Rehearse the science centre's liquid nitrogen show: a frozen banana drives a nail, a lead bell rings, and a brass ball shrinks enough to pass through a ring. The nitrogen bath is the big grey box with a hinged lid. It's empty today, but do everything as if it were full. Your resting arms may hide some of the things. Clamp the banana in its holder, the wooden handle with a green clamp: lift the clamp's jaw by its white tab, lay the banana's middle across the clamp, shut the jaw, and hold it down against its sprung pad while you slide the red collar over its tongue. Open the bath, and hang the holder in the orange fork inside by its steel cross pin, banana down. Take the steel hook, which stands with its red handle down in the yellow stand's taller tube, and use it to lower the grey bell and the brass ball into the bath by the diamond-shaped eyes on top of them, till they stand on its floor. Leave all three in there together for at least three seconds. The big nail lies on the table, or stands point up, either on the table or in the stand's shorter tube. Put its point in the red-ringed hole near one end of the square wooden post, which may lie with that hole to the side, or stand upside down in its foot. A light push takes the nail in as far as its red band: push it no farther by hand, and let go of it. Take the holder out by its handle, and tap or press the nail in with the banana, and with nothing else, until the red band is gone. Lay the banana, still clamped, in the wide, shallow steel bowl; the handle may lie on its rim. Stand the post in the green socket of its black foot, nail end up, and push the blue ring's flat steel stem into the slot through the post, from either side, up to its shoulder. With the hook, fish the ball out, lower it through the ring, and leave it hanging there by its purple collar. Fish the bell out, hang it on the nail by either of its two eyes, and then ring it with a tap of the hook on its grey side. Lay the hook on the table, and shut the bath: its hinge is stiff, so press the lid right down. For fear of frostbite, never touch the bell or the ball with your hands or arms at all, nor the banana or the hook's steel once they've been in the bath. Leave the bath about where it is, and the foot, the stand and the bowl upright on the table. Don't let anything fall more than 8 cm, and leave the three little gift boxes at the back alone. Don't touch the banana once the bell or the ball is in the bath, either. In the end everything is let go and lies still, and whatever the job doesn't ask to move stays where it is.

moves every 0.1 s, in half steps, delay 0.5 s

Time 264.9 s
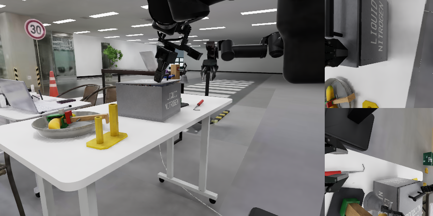C513 R562522523473568432407500537040e658477533 L494517451465592517457500410000e512465359

L501518498
L501518498500500497500
L500500500500500500500
L500500500
hold
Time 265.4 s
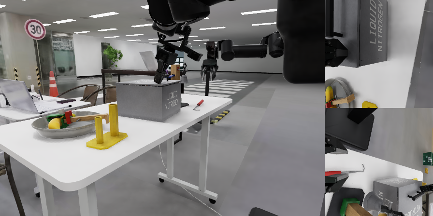C513 R562522523473568432407500537040e658477533 L494519451465592517457500410000e512465359

hold
hold
L501482498
L501462498
L509432486
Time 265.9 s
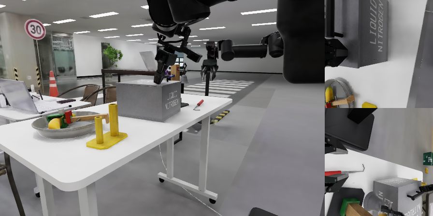C513 R562522523473568432407500537040e658477533 L494519451464592517457500410000e512465359

L516416472
L520414460
L524418455
L521434463
L513448475
L506472487e502476481
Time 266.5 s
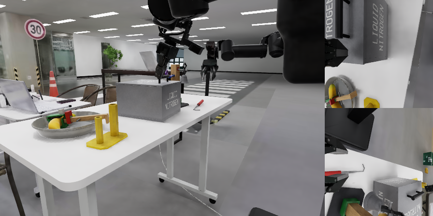C513 R562522523473568432407500537040e658477533 L496509448465592516457499410000e512462356

L501488496e500482490
hold
hold
hold
hold
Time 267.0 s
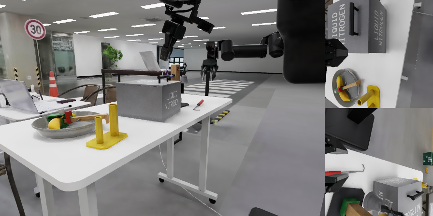C513 R562522523473568432407500537040e658477533 L501495440465592517457500410000e512455349

L500498500503500500540
L500498500503500500540
L500500500500500500540
L500500500500500500532
L499500502500500500520
L500502500500500500510
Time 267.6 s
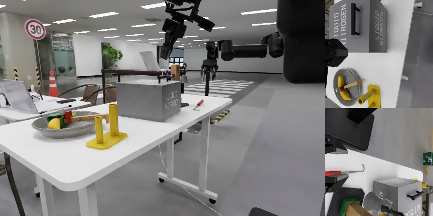C513 R562522523473568432407500537040e658477533 L501494440465592518457501410009e512454348

hold
hold
hold
hold
hold
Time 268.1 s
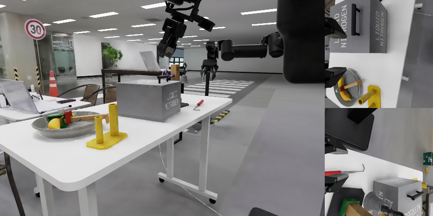C513 R562522523473568432407500537040e658477533 L501494440465592518457501410059e513454348

hold
hold
hold
hold
hold
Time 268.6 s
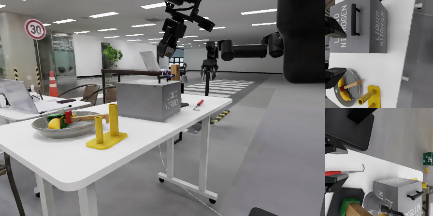C513 R562522523473568432407500537040e658477533 L501494440465592518457501410060e513454348

hold
hold
hold
hold
hold
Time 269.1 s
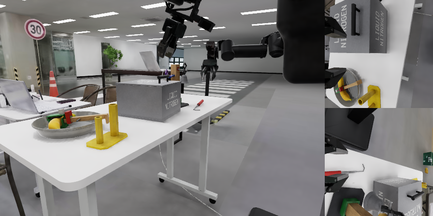C513 R562522523473568432407500537040e658477533 L501494440465592518457501410060e513454348

hold
hold
hold
hold
hold
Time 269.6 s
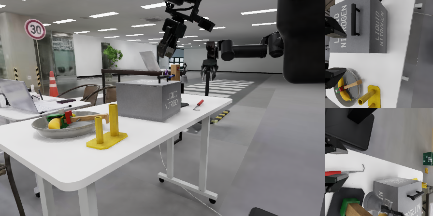C513 R562522523473568432407500537040e658477533 L501494440465592518457501410060e513454348

done
